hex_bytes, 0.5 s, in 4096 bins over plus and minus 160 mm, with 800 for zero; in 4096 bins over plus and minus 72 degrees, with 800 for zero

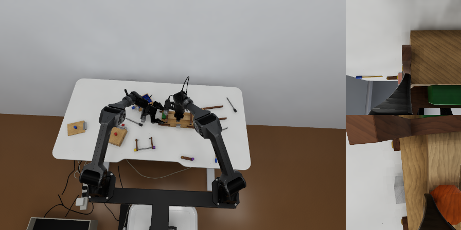R 65 1116 582, -1 100 1, 18 -1 98, 35. L -35 1140 589, 76 64 -7, 9 0 100, 84. Camera 1200, 2 89 46, 100 -2 0

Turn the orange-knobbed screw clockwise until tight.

7F57F98027F77FEB86FFF8008008008018028063C8
